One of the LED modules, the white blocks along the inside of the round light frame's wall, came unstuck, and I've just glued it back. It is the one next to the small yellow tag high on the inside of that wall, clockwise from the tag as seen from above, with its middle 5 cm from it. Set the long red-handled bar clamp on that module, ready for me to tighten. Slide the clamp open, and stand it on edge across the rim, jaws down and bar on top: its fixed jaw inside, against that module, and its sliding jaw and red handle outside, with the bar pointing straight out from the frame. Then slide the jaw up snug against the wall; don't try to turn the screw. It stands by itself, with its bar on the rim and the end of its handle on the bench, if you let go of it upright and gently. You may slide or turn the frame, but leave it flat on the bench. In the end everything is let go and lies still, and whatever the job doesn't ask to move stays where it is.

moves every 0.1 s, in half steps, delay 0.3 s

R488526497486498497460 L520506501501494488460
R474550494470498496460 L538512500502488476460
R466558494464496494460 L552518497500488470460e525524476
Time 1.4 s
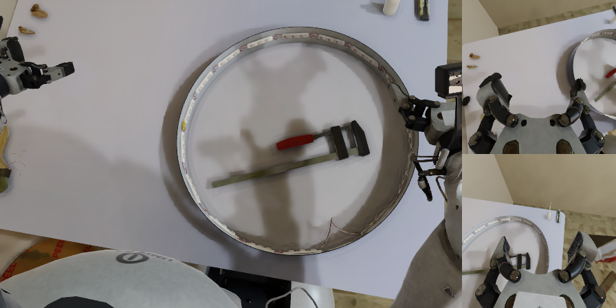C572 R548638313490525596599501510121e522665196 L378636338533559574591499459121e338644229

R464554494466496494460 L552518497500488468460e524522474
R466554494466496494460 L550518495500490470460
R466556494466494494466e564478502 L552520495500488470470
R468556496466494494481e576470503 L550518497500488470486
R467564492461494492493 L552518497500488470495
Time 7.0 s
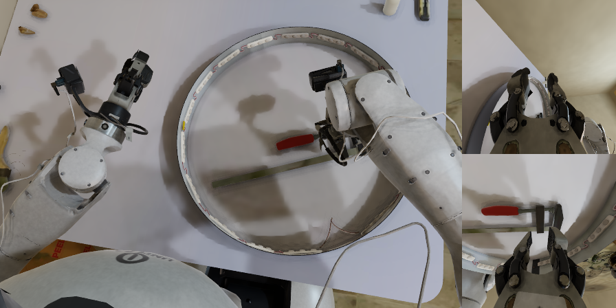C572 R519694304496599511598501520031e561629230 L420648338531513594549413496032e340645228

Le471452550
Le475450550
Le479448549
Le483446551
Le487446551
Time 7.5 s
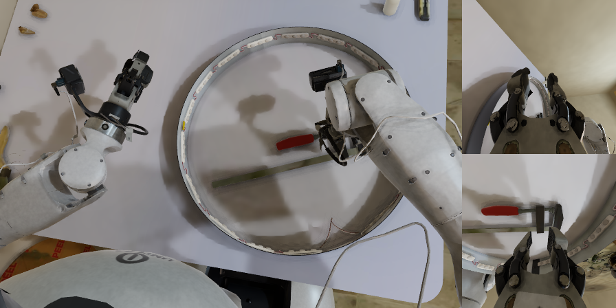C572 R519694304496599511598501520031e561629230 L421648338531513594549413496032e332633241

L502496502e491444551
L502496502e495444550
L502496502e499442548
L502496502e503442548
L500496502e507440548
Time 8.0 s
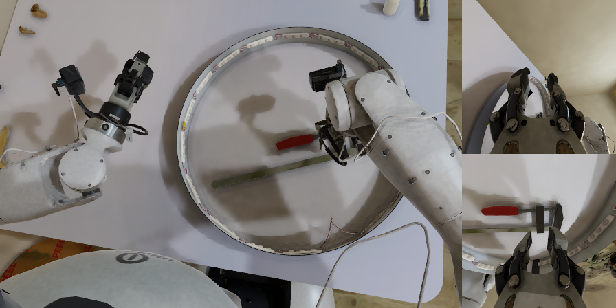C572 R519694304496599511598501520031e561629230 L421648338531513594549413496032e329619253

L500494502e511440545
L502494502e517442545
L506494502e521442545
L506494502e525442545
L504494502e524450535
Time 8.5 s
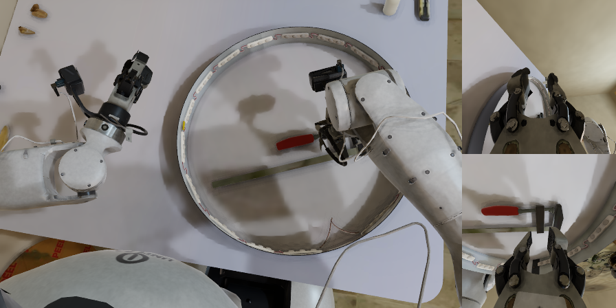C572 R519694304496599511598501520031e561629230 L420648338531513594549413496032e331606263

L504496500
L504498500
hold
hold
hold
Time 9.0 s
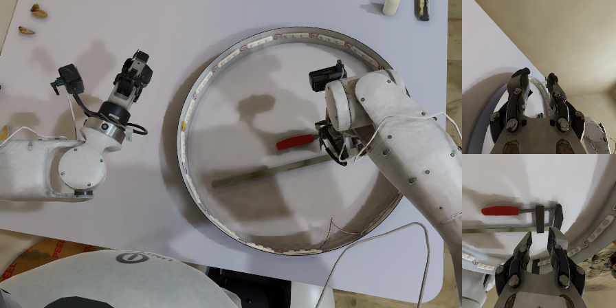C572 R519694304496599511598501520031e561630230 L420648338531513594550413495032e335597270

R500522500498498500500
R500542500
R498540496
R498534494496500502500e503488508
R498530498e505484510
R508526499
R502518500
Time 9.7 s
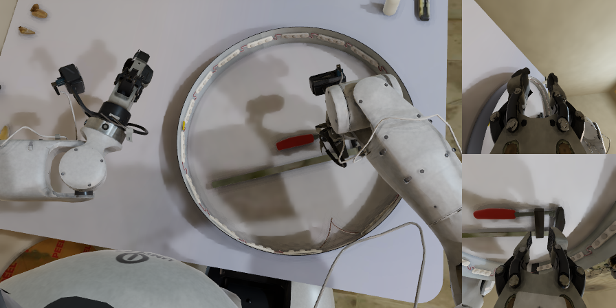C572 R519701304495599510598503521031e560631231 L421648338532512594550413495032e335597270

R498516498
R498516498e501490510
R498518498e503486510
R504514500
R502514500
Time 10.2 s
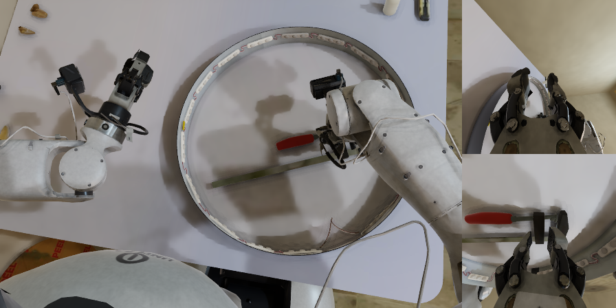C572 R519706304495599509598503520031e560629232 L421648338532512594550413495032e335597270

R500510500
R498506498
R496502498e500494506
R496502498500498500468
R500500500500498498468
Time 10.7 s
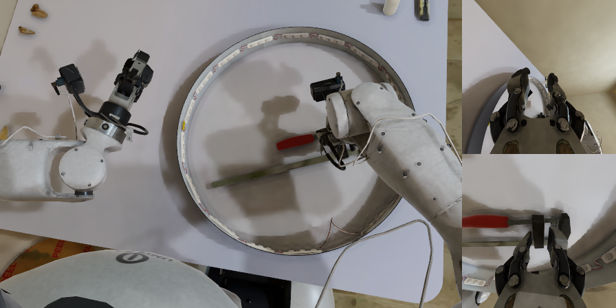C572 R520708304495599510598503520031e560628233 L421648338532512594550413495032e335597270

R500500500500500500480
R500500500500500500480
R500500500500500500480
hold
hold
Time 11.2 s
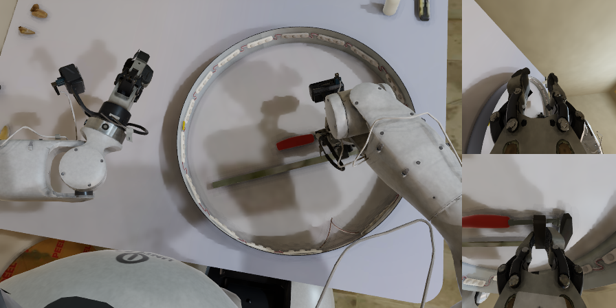C572 R520709304495599509598502521020e561626233 L421648338532512594550413495032e335597270

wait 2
R500472500
R500444500
R495422514502504502490
R493420522502506502490
R495450516
R490454525500510502490e500466524
R484444531498518502490e494460536
R492448535502512500490
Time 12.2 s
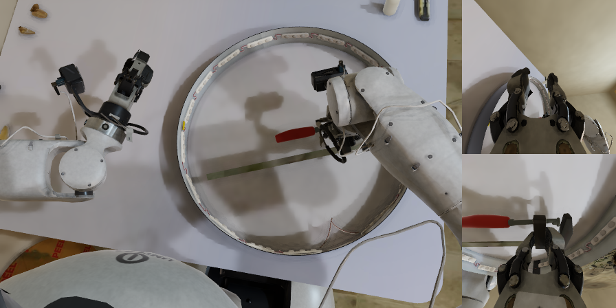C572 R520695305496600509598503517020e562622235 L421648338532512594550413495032e335597270

R480460537500516504490
R469466544496524506490
R472470540500516506490e482470537
R469478542500518506490e478468539
R465486548496526506490
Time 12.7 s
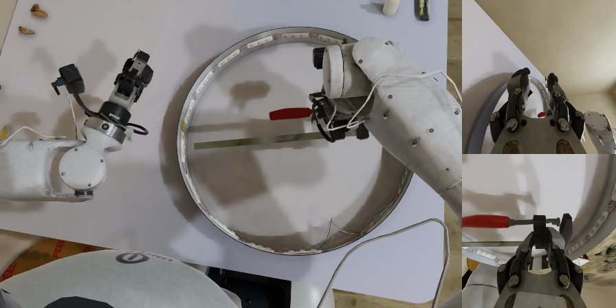C572 R515686312494600506600506500020e559617242 L421648338532512594550413495032e335597270

R465486542498520506490
R463488542498520506490 L506504498
R455488551497528508490e457484543 L512508495
R459488543499522508490e464478536 L510510495
R462486540498518506490 L518514493
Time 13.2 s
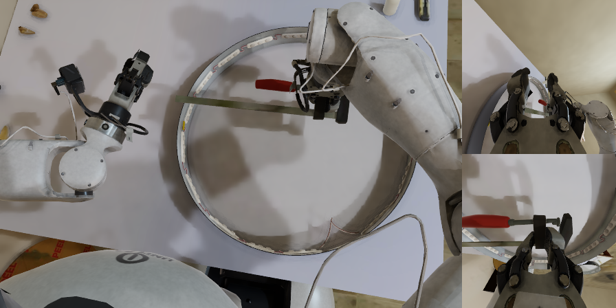C572 R507683322490599505598511481020e551614252 L421648338532512594550413495032e336598271

R453488543497522510490 L526520492
R454488537499518510490 L523518490
R450490529497514514490 L521520491e514528507
R438492528495514518490 L527522490e519534509
R435490524497512518490 L527524490
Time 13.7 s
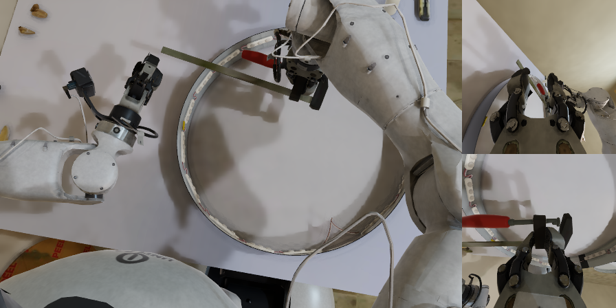C572 R496680332483598506591518462020e542612260 L426651336532512594549413494032e340601274

R435490520497510518490e469498516 L525522490
R431492516497508522490e469500514 L525520490
R435490516499506520490 L527520488
R457492511499504514490 L518514493e508528497
R462494508499502512490 L512512495e503528492
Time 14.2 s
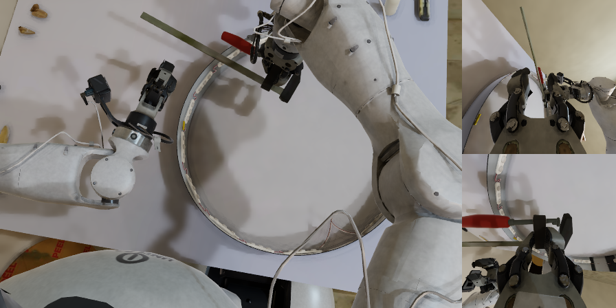C572 R480679338468595504582530452020e533614264 L433656334532512594549413495032e345607276

R462494508499502512490 L510514495
R460492507499502512490 L512512493
R466494506501502510490 L510510495
R474494506501502508490 L506508498
R478496503498502506490 L506506498e497522490
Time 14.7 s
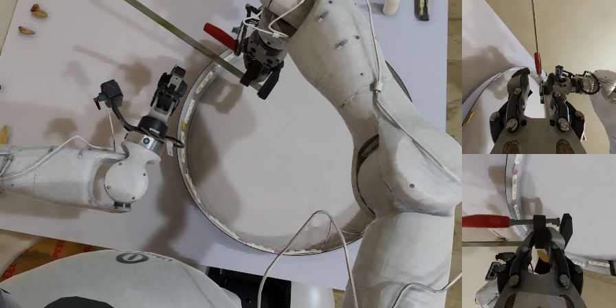C572 R471678340458591505577538449020e528615266 L437658333532512594549413495032e348612276

R480494503500500506490 L506504496e495524486
R482494503500500506490 L500508496
R482496503e496492504 L500506498
R482496503500500506490e496490504 L502506500
R488494503 L504504498
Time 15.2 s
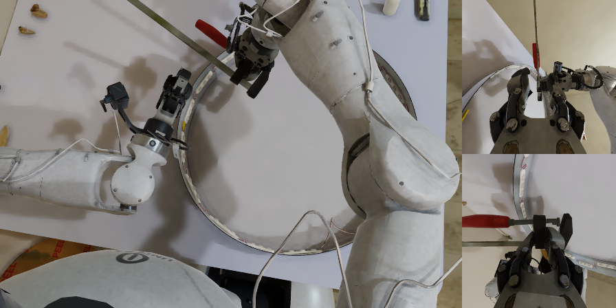C572 R466677341454589505574542447020e525616266 L439660332532512594549413495032e348615276

R494494502 Le495516490
R496494502 Le495514490
R496494502 L496504500
R494494500 L496502500
R494494500 L496502500
